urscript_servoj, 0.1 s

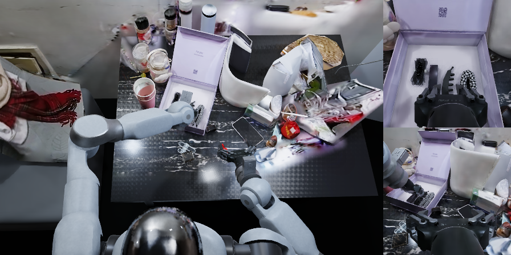R joints -88 40 18 136 59 -34 38, 426 -217 175, 82 12 -56, 14 -99 -2, 102. L joints -7 -78 80 -67 -127 20 -43, 625 -49 19, 47 -13 -87, -26 -97 0, 37. Camera 3 -36 1371, 37 -2 -93, 0 -100 2
servoj([-1.5421, 0.7005, 0.3090, 2.3785, 1.0230, -0.5891, 0.6589]) # right
rq_move(0) # right
servoj([-0.1296, -1.3584, 1.3912, -1.1649, -2.2245, 0.3532, -0.7576]) # left
rq_move(162) # left

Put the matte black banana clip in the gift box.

servoj([-0.1321, -1.3631, 1.3882, -1.1529, -2.2266, 0.3639, -0.7538]) # left
rq_move(140) # left
